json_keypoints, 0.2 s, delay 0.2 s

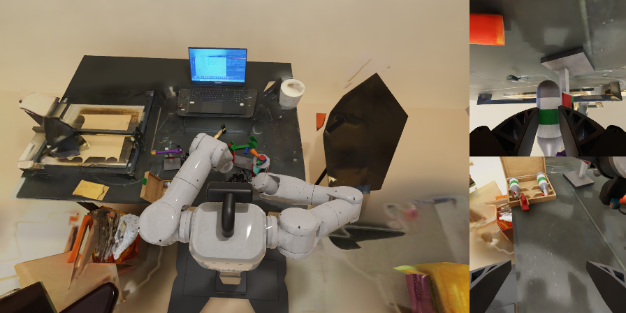R 284 34 96, 16 72 -67, 97 -22 0, 85. L 471 271 90, 34 81 -47, -93 38 -1, 26. Camera -198 -22 1261, 50 2 -86, 5 -100 1
{"right": {"points": [264.2, -52.4, 176.8, 232.8, 45.9, 96.2, 335.1, 22.4, 96.0]}, "left": {"points": [430.9, 173.0, 146.8, 450.1, 279.2, 89.6, 492.4, 262.0, 90.1]}}

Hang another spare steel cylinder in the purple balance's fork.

{"right": {"points": [264.2, -52.5, 176.7, 232.3, 46.1, 96.2, 335.7, 22.2, 96.0]}, "left": {"points": [430.8, 174.0, 146.8, 442.4, 283.3, 89.5, 500.0, 259.9, 90.2]}}
